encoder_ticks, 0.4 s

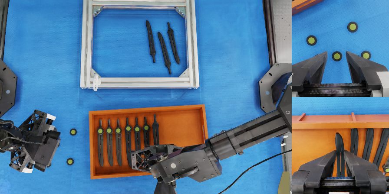R joints 26 29 -1 -6 65 -65, -177 -52 38, 12 0 -99, -7 100 -1, 12. L joints -41 -13 60 22 22 -40, -156 240 45, -14 -38 -91, -94 33 1, 30. Camera -162 16 787, 19 -4 -98, 1 -100 4
2340,2376,2040,1980,2785,1304,12,1583,1902,2730,2301,2294,1588,30

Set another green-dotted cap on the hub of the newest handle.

2340,2376,2040,1980,2785,1304,0,1579,1934,2743,2326,2273,1566,31
